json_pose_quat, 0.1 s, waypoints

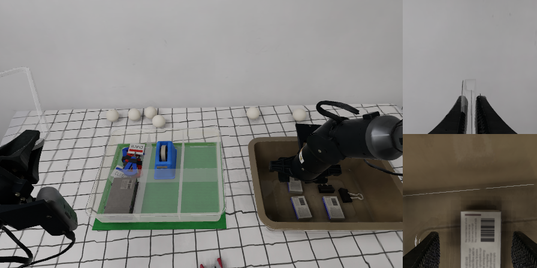R 352 -192 32, 30 -3 -95, -9 -100 0, 50. L 267 283 270, 100 -6 0, 0 0 -100, 6. Camera 13 18 546, 69 2 -73, 0 -100 -3
{"right": {"position": [0.352, -0.192, 0.032], "rotation": [0.007, 0.987, -0.045, 0.153], "gripper": 0.050}, "left": {"position": [0.267, 0.283, 0.270], "rotation": [0.485, -0.484, 0.515, -0.515], "gripper": 0.006}}

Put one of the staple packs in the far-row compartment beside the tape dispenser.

{"right": {"position": [0.353, -0.194, 0.018], "rotation": [0.009, 0.986, -0.054, 0.155]}, "left": {"rotation": [0.481, -0.490, 0.516, -0.513], "gripper": 0.000}}
